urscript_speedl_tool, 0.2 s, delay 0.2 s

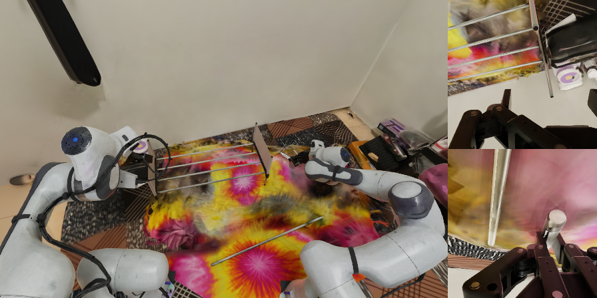R 401 1039 775, -42 76 50, -73 5 -68, 14. L -322 674 495, 3 88 48, -100 -1 7, 88. Camera 1064, 0 77 63, 100 0 0

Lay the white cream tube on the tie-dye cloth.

speedl(in_tool([0.002, -0.001, 0.000, 0.00, 0.00, 0.00]), a=5) # right
rq_move(244) # right
speedl(in_tool([0.000, 0.000, 0.000, 0.00, 0.00, 0.00]), a=5) # left
rq_move(1) # left
